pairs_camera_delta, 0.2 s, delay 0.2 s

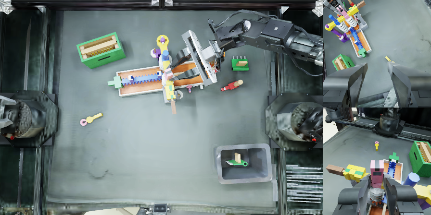R 25 -94 558, -79 38 48, -40 -91 6, 20. L -313 8 399, 69 6 73, -30 93 20, 32. Camera 717, 0 -7 -100

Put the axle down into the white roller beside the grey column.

R: position x=+2 y=+1 z=+3 rotation rx=+0.3 ry=+1.2 rz=+8.2 grip=-4 | L: position x=+0 y=+0 z=+0 grip=+1
